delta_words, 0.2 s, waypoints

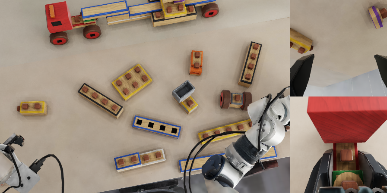R 376 867 243, 64 74 19, 27 1 -96, 31. L -326 817 132, -27 92 29, -68 3 -73, 80. Camera 929, 0 95 32, 100 0 0

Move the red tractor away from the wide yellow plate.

R right 1 up 3 away 4 ccw 1 tipright 3 close 31 L right 0 tipaway 0
